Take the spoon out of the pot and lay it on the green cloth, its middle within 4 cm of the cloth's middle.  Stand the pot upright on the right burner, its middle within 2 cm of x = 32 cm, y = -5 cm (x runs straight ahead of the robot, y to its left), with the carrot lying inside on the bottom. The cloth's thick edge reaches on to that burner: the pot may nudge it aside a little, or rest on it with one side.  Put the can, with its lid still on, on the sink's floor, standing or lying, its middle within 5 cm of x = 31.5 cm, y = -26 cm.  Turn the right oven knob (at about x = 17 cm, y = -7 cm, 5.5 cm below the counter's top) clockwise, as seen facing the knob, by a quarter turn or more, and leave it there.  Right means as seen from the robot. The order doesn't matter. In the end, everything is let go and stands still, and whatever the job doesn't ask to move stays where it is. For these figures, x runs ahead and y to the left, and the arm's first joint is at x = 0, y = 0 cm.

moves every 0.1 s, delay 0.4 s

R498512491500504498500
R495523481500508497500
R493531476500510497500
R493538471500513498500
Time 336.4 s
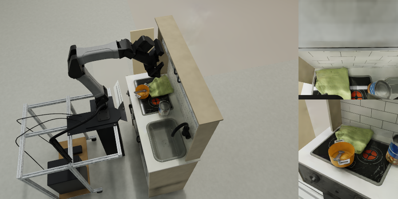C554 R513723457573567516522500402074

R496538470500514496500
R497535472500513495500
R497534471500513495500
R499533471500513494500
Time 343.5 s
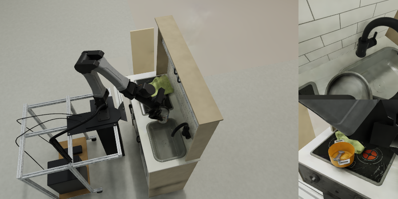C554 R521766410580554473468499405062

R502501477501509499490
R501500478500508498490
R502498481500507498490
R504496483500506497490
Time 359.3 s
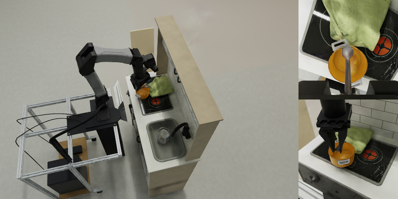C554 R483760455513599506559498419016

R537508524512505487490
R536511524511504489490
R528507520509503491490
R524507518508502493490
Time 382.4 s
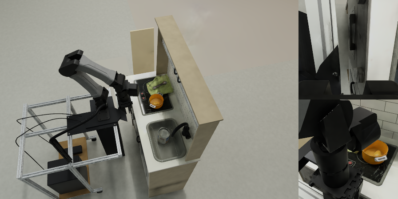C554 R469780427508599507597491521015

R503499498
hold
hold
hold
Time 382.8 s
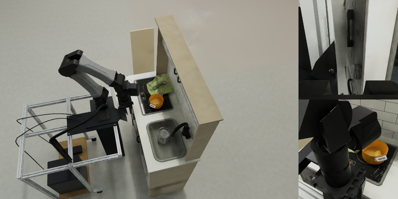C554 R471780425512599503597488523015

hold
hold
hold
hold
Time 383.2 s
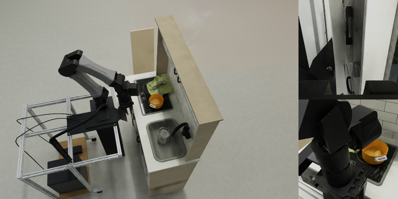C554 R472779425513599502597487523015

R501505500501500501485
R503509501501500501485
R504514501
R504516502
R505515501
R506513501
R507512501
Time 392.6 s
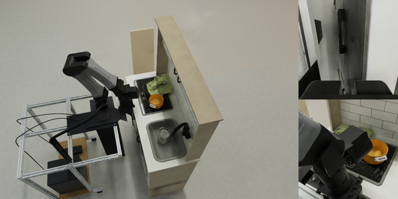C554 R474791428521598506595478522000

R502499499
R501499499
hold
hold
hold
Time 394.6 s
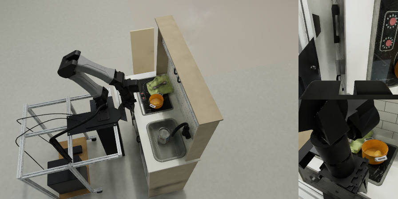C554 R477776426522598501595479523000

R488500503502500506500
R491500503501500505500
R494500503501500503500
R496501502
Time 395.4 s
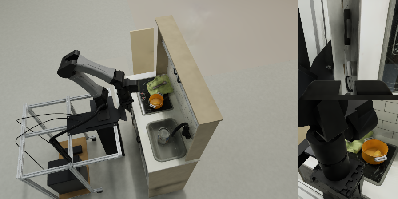C554 R471776426512599502597488522000

hold
hold
R501478503502504498540
R500455506503508496540
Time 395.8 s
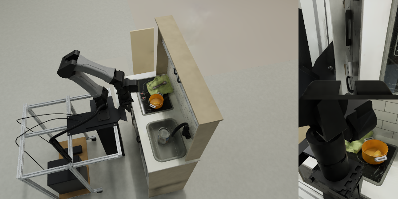C554 R471776427512599502597488523000

R501458505502507496540
R496476504502505498540
R487500502502503504526
R485506501501502506515
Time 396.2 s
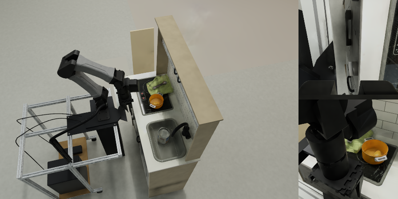C554 R472771427513599502597487520030

R490505501501501504500
R493505501
R495504501
R496504501
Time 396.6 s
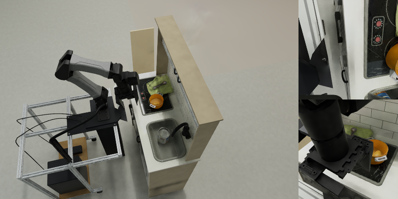C554 R473764428518598502597482516075

R497504501
R497503500
hold
hold
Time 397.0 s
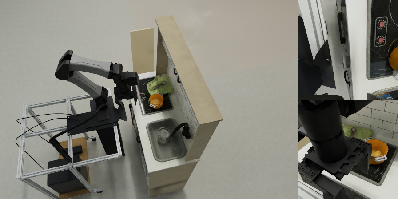C554 R472764428516599503597484515074

hold
hold
hold
hold
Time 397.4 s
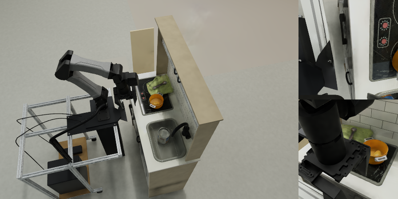C554 R471765428515599503598485515074

hold
hold
hold
hold
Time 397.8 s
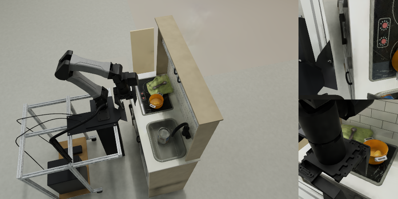C554 R471765428515599503598485515074

hold
hold
hold
hold
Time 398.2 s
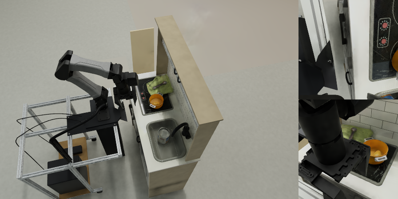C554 R471765428515599503598485515074

hold
hold
hold
hold
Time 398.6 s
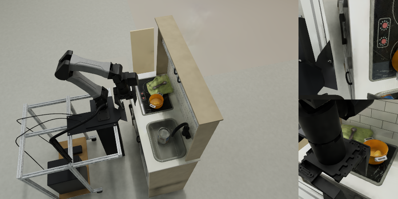C554 R471765428515599503598485515074

done
